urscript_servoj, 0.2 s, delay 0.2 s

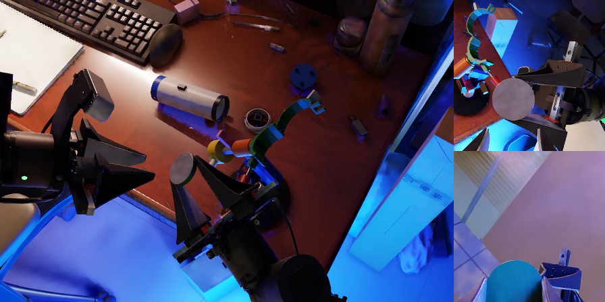R joints 64 86 48 57 23 132, 266 65 335, 74 60 30, -34 73 -59, 41. L joints -9 81 106 -80 54 23, 256 119 373, 19 -85 -49, -82 -41 40, 35. Camera 2 -4 879, 48 4 -88, 2 -100 -3
servoj([1.1165, 1.4953, 0.8434, 1.0019, 0.4061, 2.3036]) # right
rq_move(136) # right
servoj([-0.1578, 1.4139, 1.8537, -1.3889, 0.9444, 0.4077]) # left
rq_move(153) # left

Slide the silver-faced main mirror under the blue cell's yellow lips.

servoj([1.1175, 1.4924, 0.8403, 1.0102, 0.3981, 2.3066]) # right
rq_move(255) # right
servoj([-0.2143, 1.4038, 1.7735, -1.2512, 0.9129, 0.3477]) # left
rq_move(88) # left
